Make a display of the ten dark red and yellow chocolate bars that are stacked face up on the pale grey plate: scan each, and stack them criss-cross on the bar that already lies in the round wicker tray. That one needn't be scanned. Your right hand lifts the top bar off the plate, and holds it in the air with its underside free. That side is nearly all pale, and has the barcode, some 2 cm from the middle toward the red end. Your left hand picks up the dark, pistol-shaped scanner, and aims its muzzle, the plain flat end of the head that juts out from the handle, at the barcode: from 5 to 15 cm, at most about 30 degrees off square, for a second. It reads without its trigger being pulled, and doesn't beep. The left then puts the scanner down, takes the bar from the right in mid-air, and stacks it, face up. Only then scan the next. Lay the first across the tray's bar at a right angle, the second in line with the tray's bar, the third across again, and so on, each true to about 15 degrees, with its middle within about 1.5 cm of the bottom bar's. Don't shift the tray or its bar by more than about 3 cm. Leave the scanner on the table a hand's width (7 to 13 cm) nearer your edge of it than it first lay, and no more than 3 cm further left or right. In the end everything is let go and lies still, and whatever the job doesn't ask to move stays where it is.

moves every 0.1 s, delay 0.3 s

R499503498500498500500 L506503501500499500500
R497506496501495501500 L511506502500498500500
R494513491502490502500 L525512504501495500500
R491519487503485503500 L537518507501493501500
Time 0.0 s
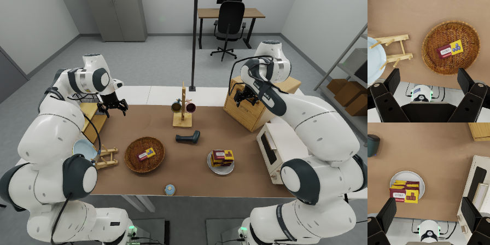C550 R583654404500600500600500510087e595613288 L399665396500599489599502515088e405609285

R491518484503485503500 L539518508502493500500
R491519481503484503500 L542520508502493500500
R491519479504484504500 L543521508503492500500
R491521478504483504500 L543521508503491500500
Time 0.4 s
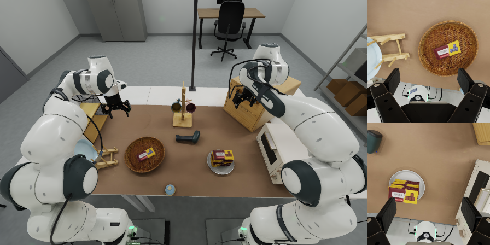C550 R581659403498600501598501520087e595612286 L405669396499599489598503519088e405609285

R491522478505482504500 L546522508503490500500
R492523477505482504500 L547522509502490499500
R492522478505482504500 L546522509502490499500
R492522477505482504500 L546523509502490499500
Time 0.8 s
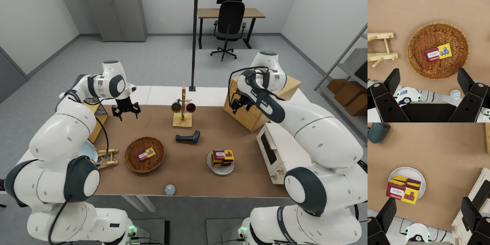C550 R577664399495600502594504535087e594611280 L417675398499600490597504526088e407609286

R492522478505482505500 L546523510503490499500
R492522478505482505500 L546522509503491499500
R492522479505482505500 L547522509503490500500
R492522479505482505500 L547522509502490500500
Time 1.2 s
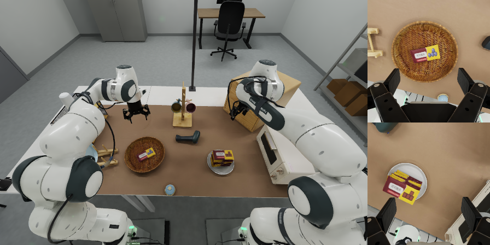C550 R574672394490599503585506553087e593610273 L431683400499600492594504535088e409610289

R492521480505482504500 L546521509502490500500
R491521480505482504500 L546522510502491500500
R491521480506482505500 L545522511503491500500
R491520480506482505500 L544521512503491500500
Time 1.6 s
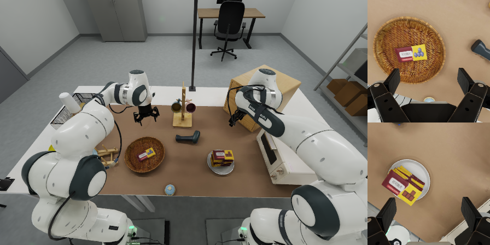C550 R571678390487599504575508565087e593610268 L443688401499600492591504541088e411611291

R491520480506482505500 L544520512503490501500
R491520480505482505500 L545520513503490501500
R491520481505482505500 L544519514503491501500
R491520482505482505500 L544519515503491502500
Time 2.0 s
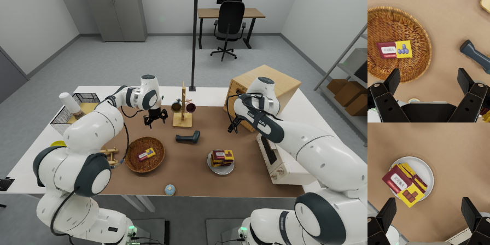C550 R568685385483598504562508578087e593610264 L456695402500600493587503549088e414612295

R491520482506482505500 L545519516503491502500
R491520482506483505500 L544519517503491502500
R491520482506482506500 L546519517503491501500
R491520481506482506500 L546520517503491501500
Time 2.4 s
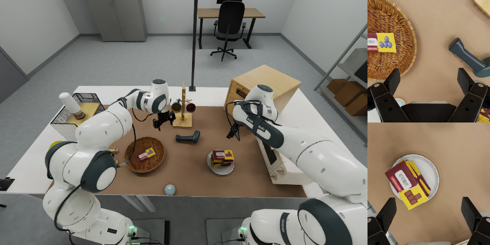C550 R564691381479598502547508588087e594610261 L468702402500600494583503556088e417615300

R491519482505482506500 L545519517503491501500
R491519482505482505500 L546520517503491502500
R490519483506483505500 L546520518503491502500
R490517484506484505500 L545518518503491501500
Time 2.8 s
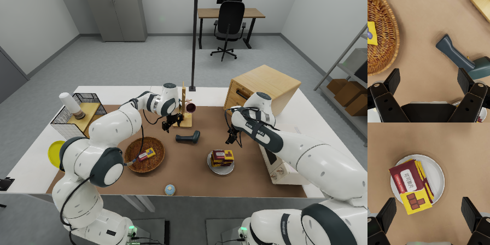C550 R561698376474597501531508595087e595610259 L481709404500600495578503562088e421618306

R493512488505488504500 L535513516503493501500
R495510489505489504500 L530511515503494501500
R496507491504490504500 L525508515503495501500
R496507492504491504500 L524506514503495501500
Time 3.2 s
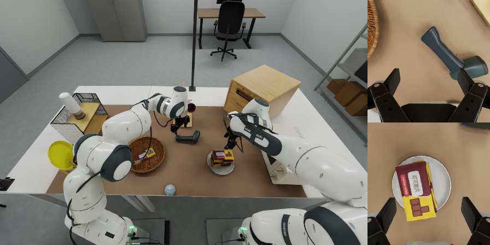C550 R558704372471596499515506599087e596610258 L493715405499600496573504568088e426623312

R496506493504493504500 L522506513503495501500
R497505494504494504500 L519505511503496501500
R497504495504495503500 L517504510503496501500
R498502495504495503500 L515503510503497501500
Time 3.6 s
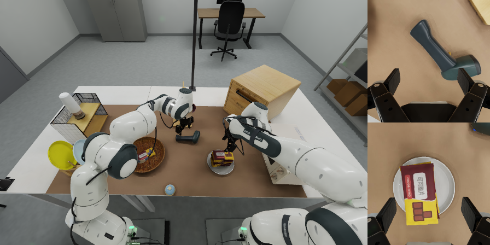C550 R557707369470595497506505600087e596610258 L498718407498600496571504571088e429626315

R497502496504495503500 L514502510503497501500
R497501496503495503500 L513502510503497501500
R498501496503496503500 L512502510503497501500
R499500497503497503500 L510501509503498501500
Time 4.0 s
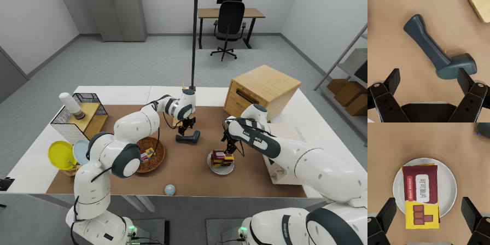C550 R556709368469595497502504600087e596610258 L502719407498600497569504572088e431628317

R499499498503498503500 L507500508502498501500
R499499499503499502500 L505499508
R499498499503499502500 L504498508
R500498499503500502500 L504498507
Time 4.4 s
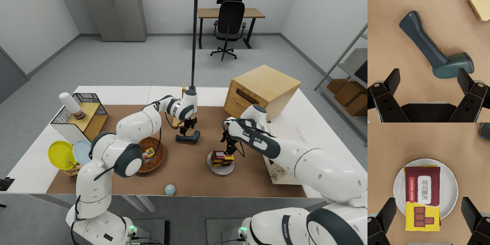C550 R556710367468595496499504600087e597610257 L504721408498600497568503573088e432630318

R500498499502500502500 L503498506
R501498499 L503498505
L502499503
hold
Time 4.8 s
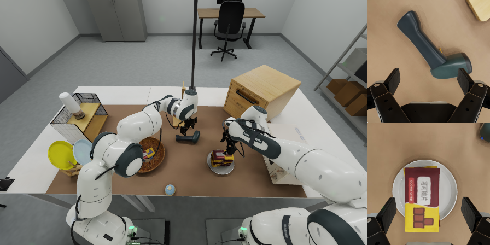C550 R555709367467594497498502600087e597610257 L505720409498600498568503574088e433630318

hold
L498500499
L498499499
L498499498
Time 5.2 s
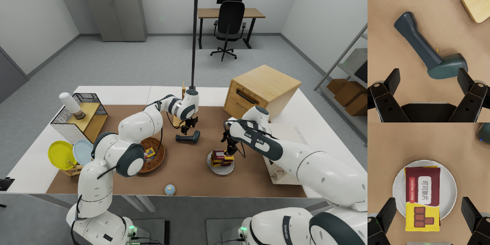C550 R556709367466594498498501600087e597610256 L506720410498600499567502574088e433631319

L499499498
hold
hold
R503504500
